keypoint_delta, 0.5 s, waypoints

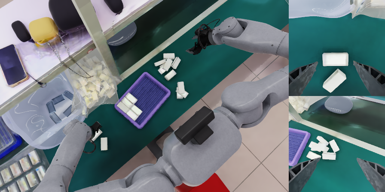R 252 898 504, -48 84 24, 46 1 89, 82. L -276 1039 30, 0 100 0, 67 0 74, 81. Camera 1089, 0 97 23, 100 0 0

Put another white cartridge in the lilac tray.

L499526500502500504496500497
